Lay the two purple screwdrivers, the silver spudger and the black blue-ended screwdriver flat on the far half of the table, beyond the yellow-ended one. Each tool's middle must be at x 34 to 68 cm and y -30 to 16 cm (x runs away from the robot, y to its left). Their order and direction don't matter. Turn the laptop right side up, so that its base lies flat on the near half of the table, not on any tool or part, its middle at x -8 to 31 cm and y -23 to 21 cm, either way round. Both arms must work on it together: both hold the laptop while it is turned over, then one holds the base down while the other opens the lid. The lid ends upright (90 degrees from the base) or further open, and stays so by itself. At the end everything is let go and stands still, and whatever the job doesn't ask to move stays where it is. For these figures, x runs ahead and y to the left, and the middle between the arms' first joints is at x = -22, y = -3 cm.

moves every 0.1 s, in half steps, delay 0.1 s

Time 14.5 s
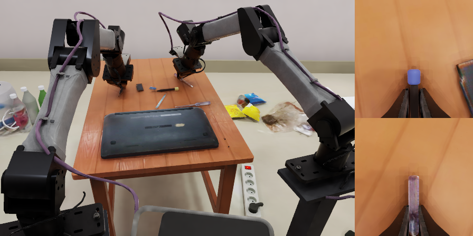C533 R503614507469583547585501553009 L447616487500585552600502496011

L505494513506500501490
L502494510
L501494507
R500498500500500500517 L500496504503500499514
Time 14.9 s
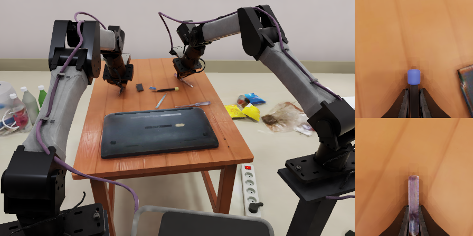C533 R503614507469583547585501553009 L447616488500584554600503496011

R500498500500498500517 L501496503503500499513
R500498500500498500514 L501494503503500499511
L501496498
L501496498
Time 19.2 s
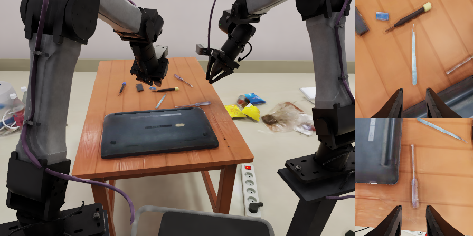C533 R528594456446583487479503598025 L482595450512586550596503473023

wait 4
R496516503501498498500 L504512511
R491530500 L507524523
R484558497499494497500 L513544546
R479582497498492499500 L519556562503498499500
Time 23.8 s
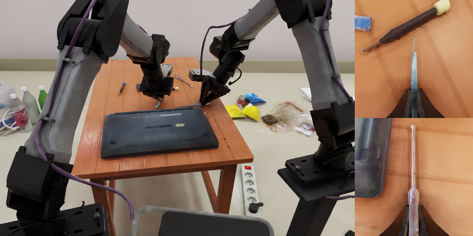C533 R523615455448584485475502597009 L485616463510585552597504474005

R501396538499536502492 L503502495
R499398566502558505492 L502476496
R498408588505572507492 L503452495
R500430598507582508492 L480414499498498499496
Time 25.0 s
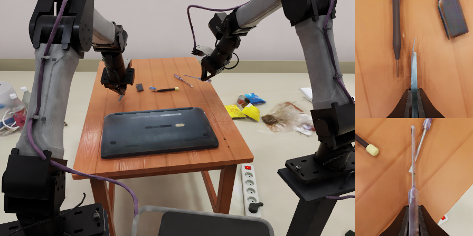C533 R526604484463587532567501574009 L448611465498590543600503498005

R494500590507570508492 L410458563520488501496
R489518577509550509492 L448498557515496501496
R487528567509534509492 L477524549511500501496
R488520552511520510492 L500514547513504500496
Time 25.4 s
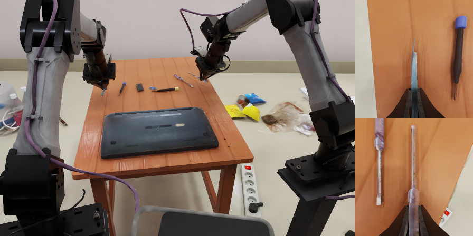C533 R525611494475588541586500551009 L433612471494589545600503507005

R482506547513510511492 L504488555520506501496
R484494537512506508491 L506484543517506502495
R488494530508504506491 L508484535515506501495
R490494522506502505491 L508484526513504502495
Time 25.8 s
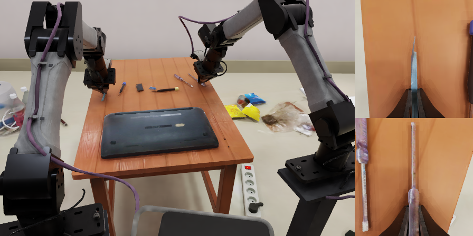C533 R524615498476586545589501546009 L432616475494588547600503507005

R491494518505502504491 L508484526511504501495
R493494514505500504491 L508484526511504501495
R491494514505500504491 L506484525511504501495
R491494514505500504491 L507484523511504501495
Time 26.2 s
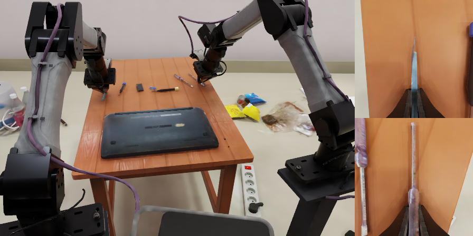C533 R524615499476586546589500545009 L432616475494588547600503507005

R491494514505500504491 L507484521511504501495
R493494510 L506484520511504501495
R495496506 L505484518509502500495
R498496504 L505484513507502499495
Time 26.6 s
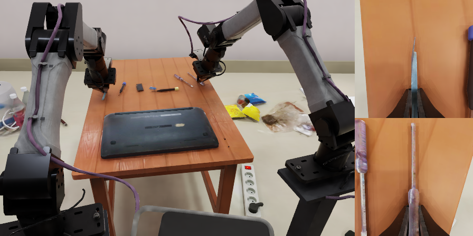C533 R523615500476585547589501545009 L432616476494587549600503506005

R499496502 L504484511
R499496502 L503486508
R499496502 L502486505
L500486504
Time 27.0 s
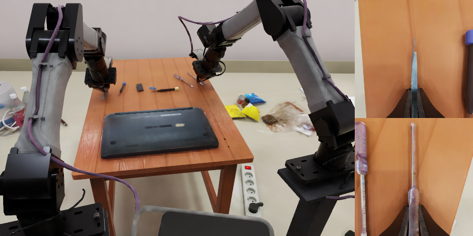C533 R523615500475585547589501545009 L433616478495586550600503505005

L499488502
L499488502
L498488504
L499488502
L499488502
L497490501
L497490501
L497490501
L499490502
L499490502
L499490502
L497490501
R500498500499500502540 L499490502502500501540
R500498500499500502540 L499492502502500501540
R500498500500500500535 L499492502502500501533
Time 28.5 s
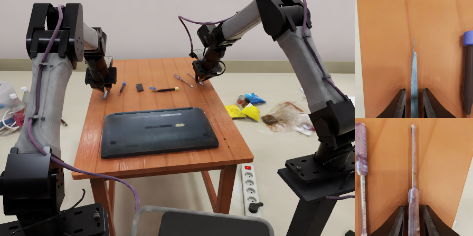C533 R523614500475585547589501545033 L433615478495586551600502505030

R501498498500500500509 L499492502502500501507
L499492502
L499492502
L499492502
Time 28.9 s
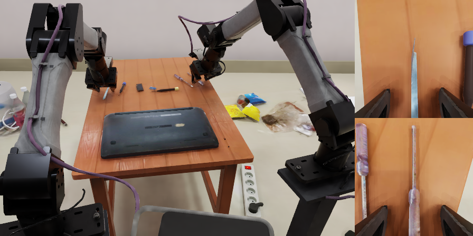C533 R523614500475584547589501545055 L433615478495586551600502505049

L500492500
R504482491 L501472489
R508464484 L501454479
R516432463498496499500 L497430441499496488500
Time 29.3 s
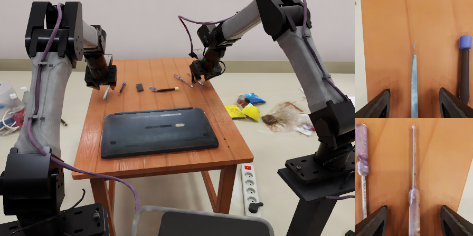C533 R523614500475585547589501545055 L433612478495585553600502505049

R523400442499492497500 L495422404493492477500
R522394413500474496500 L494454370490484455500
R516406392499458493500 L481486360488476437500
R513444373495444487500 L477522354488472423500
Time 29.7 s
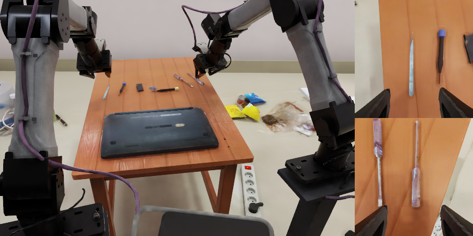C533 R526604492474585545587501549055 L433596465502584554599492509049

R509474362493436483500 L486534360489472417500
R506488354491432482500 L496528365493474414500
R506486354491428482500 L505510371498474412500
R506478359493428483500 L505498376502474412500
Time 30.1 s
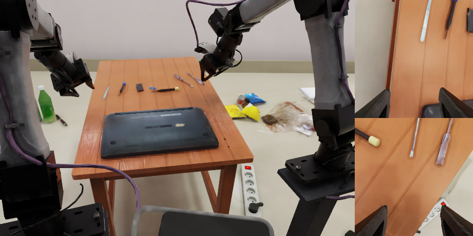C533 R529600473469589533570498571055 L427599440524582552587458527049

R506474359494428484500 L505496374502476412500
R511478354492428485500 L506498372501476411500
R512484350490428484500 L508498368500478409500
R517486350488428483500 L513512373508482410500
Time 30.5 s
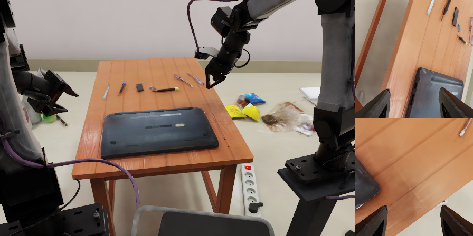C533 R530596454467592520543496590055 L424597419543568560558429540049

R518488349489430481500 L522524377516484412500
R520490352488432483500 L538552407534492425500
R524490358488436483500 L547568439552496443500
R525492379487446485500 L544572468558500459500
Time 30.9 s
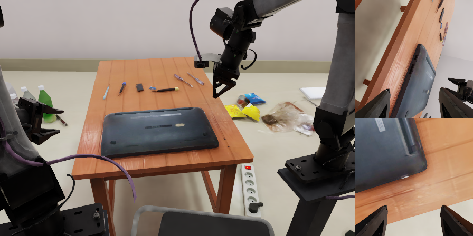C533 R530594435470595507512496599055 L424603401555544571522411539049

R524494396489454486500 L532554484558498472500
R523498420490466489500 L509520500555498487500
R522500435491474491500 L505508498548498492500
R522500455492484494500 L513502491535502492500
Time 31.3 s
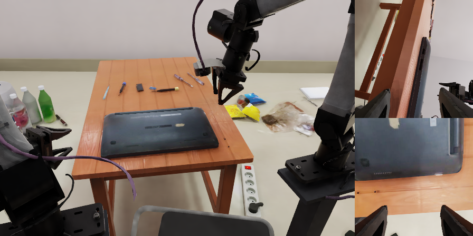C533 R531592423474596500491498600055 L428613399557523579509403522049

R519500465494488495500 L516496485524504492500
R517500470493492497500 L516488485518504495500
R516500472495492497500 L511484487511504496500
R516500472495494497500 L514494485503504493500
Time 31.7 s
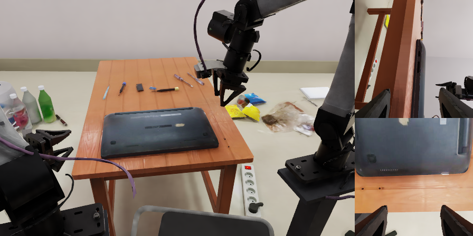C533 R532592422475597498488499599055 L428613400556513582509401510049

R515498474495494497500 L518504482498504490500
R511498477495494497500 L519510480494504488500
R505498485496496498500 L519512478494504486500
R504502491 L518512482493504488500
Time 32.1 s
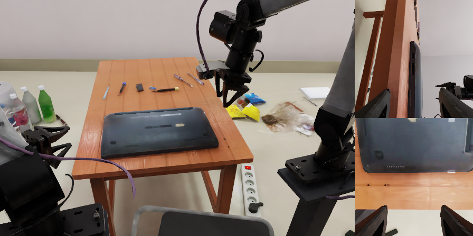C533 R533592419476597496486500599055 L428611400556511582510401506049

R502502496 L513510486495502491500
L507504495
L504504497
hold
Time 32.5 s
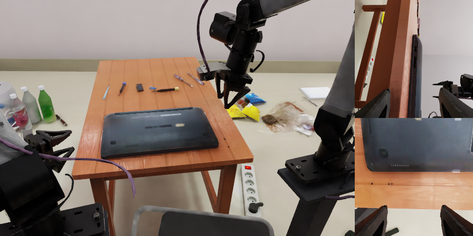C533 R534592418476597495485502599055 L430613398558510581506401509049

hold
hold
hold
hold
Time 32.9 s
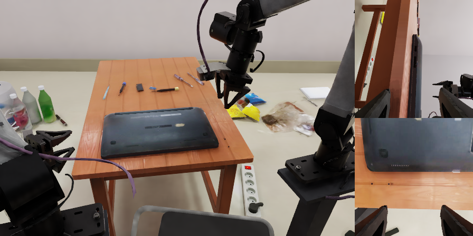C533 R534592418476597495485502599055 L430613398558510581506401508049

R497512501500500496500
R497524501503502490500
R496550498503502479500
R496576500505504467500
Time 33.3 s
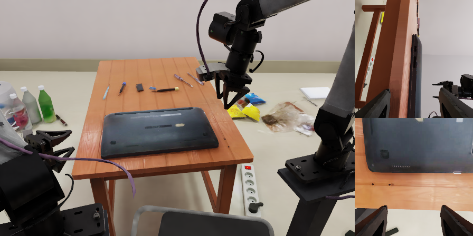C533 R533593417477597495484501599055 L430613398557510581506401508049

R498596504506504465500
R500600509509506467500
R489586513510508480500
R475574515510508489500
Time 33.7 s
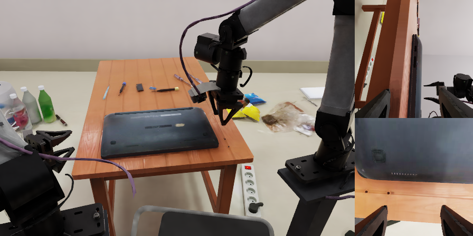C533 R532605415493600494482505598055 L430613398558510581506401508049

R447548517508504502500
R428528516506498510500
R413512520506494510500
R383504521506486514500
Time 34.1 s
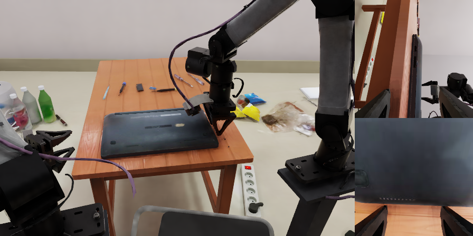C533 R530612415499600495484505599055 L430613398558510581506401508049

R358504522507480521500
R343502522508476526500
R343502517505476527500
R348504515503476526500
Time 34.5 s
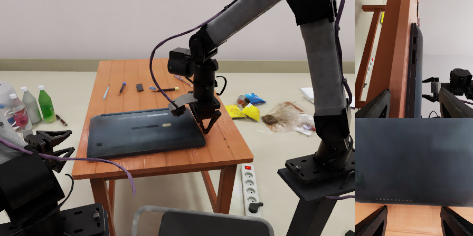C533 R518612417502600497478504597055 L430613398558510581506401508049

R360506510502476523500
R367508504501476521500
R382510501499478520500
R391512496498478519500
